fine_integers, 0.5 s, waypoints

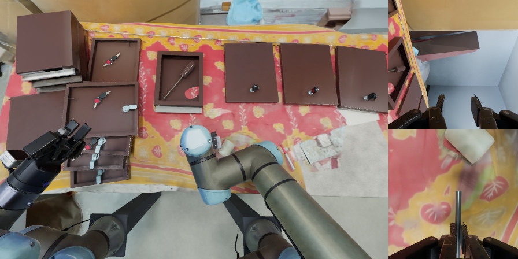R 370 -36 54, 0 0 -100, -99 -15 0, 9. L 400 269 332, 81 -58 -3, 3 -2 100, 40. Camera 325 -34 730, 19 0 -98, 2 -100 0
36955,-3603,5430,-23744,20504,7,856,39988,26880,33169,14685,7563,7338,4012

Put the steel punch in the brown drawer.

52202,-769,8254,-28374,13470,-46,0,39989,26882,33186,14702,7552,7350,4025
